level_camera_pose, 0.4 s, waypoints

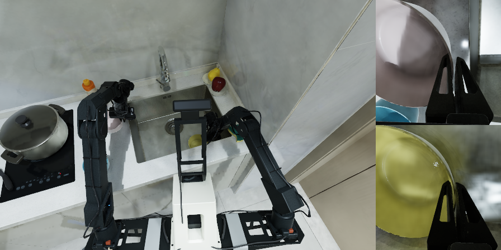R 109 1087 590, -24 97 11, 94 20 27, 4. L -322 834 572, -23 97 9, 97 22 14, 3. Camera 1131, 0 84 54, 100 0 0
R527772398476597511594520527004 L420709393477597509597522514003

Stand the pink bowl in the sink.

R527772397476596511594520527027 L422709392476597509596522514000
